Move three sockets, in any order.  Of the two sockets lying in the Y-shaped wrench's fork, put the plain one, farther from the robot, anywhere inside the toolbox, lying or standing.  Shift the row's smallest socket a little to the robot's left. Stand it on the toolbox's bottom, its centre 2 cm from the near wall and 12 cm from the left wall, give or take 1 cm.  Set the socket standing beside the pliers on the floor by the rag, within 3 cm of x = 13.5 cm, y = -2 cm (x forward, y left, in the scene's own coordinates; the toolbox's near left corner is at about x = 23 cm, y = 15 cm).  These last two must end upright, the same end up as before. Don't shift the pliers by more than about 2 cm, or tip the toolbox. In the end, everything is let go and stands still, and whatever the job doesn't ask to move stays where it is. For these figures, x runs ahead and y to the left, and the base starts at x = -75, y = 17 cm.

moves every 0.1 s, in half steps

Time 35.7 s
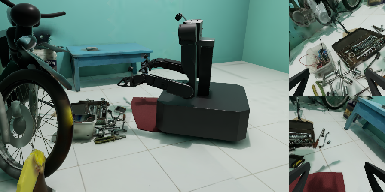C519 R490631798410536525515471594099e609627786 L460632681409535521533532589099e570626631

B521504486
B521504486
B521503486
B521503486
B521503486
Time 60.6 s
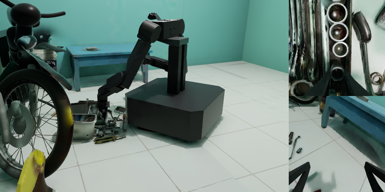C519 R470631836420536549540471587099e582627791 L420706722495594534599500513023e463614662

L493494469
L495494468
L495496464
L494494471
L493500476
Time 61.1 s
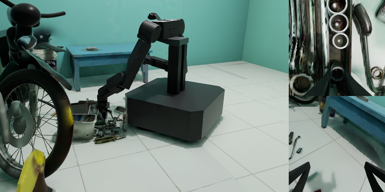C519 R470631836420536549540471587099e582627791 L420706719495594534599500513023e464614659

L493506481
L493508481
L494506478
L494502485
L493500488
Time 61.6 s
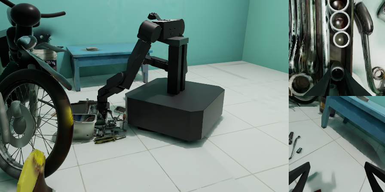C519 R470631836420536549540471587099e582627791 L420707719495593535599500514023e464614659

L493500488
L493500488
L493500488
L495500487
L495500487
L494500490
L496498493
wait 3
L499498503500500500514
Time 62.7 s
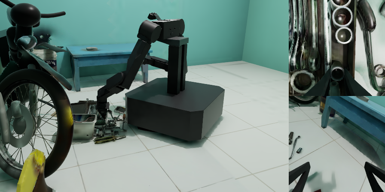C519 R470631836420536549540471587099e582627791 L419707717494594534599501514023e463613659

L499498503500500500507
L499498503500500500506
L499498505
L500498504
hold
L499480503
L499464503
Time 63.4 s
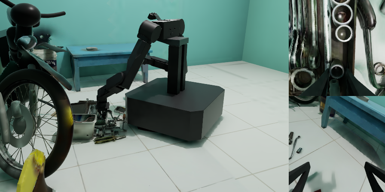C519 R470631836420536549540471587099e582627791 L419705717495595532599500514029e464613657

L499436505
L504422502
L516436479505502504515
L526458457505502504515
L535480442500502500510
